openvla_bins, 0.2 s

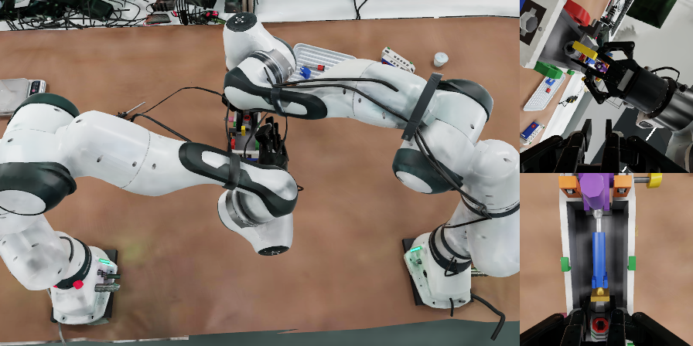R -37 -171 1171, 0 45 90, 100 3 -2, 26. L 32 -127 1037, 0 -84 54, -50 -47 -73, 22. Camera 1221, 0 -43 -90

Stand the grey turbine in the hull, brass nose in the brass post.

128 128 128 128 128 128 119 128 128 128 128 128 128 65
